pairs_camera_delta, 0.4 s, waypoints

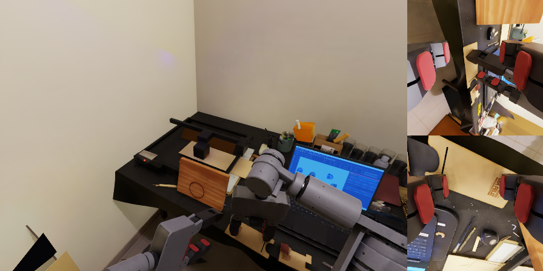R 190 401 800, 2 75 66, -98 -11 16, 106. L 29 356 732, 56 13 82, 37 -92 -10, 106. Base. Camera 802, -1 -83 -56

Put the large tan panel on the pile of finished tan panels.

R: position x=-2 y=+1 z=-1 rotation rx=+0.0 ry=-1.1 rz=-0.7 | L: position x=-7 y=+0 z=-1 | base forward=+0 left=+0 turn_left=+0.0
